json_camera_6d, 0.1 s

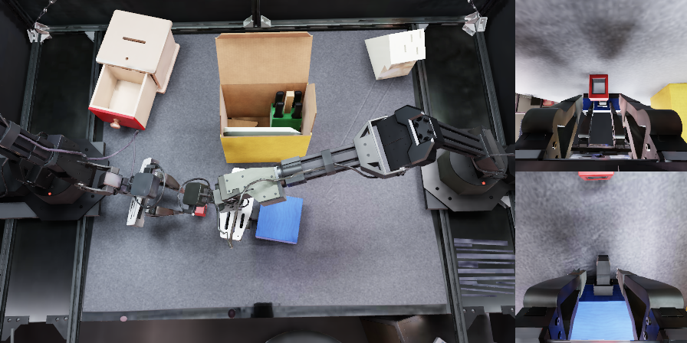R -29 97 987, 10 29 95, 17 -95 27, 35. L -177 72 988, 81 30 51, 17 -94 28, 43. Camera 1010, -1 -29 -96
{"right": {"position": [-0.029, 0.097, 0.987], "rotation": [-0.982, -0.131, 0.139, 0.165, -0.948, 0.271], "gripper": 0.035}, "left": {"position": [-0.177, 0.072, 0.988], "rotation": [-0.566, 0.143, 0.812, 0.169, -0.944, 0.284], "gripper": 0.043}}

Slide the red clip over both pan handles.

{"right": {"position": [-0.030, 0.094, 0.979], "rotation": [-0.984, -0.130, 0.124, 0.159, -0.948, 0.275], "gripper": 0.036}, "left": {"position": [-0.177, 0.072, 0.988], "rotation": [-0.567, 0.143, 0.811, 0.170, -0.943, 0.285], "gripper": 0.043}}
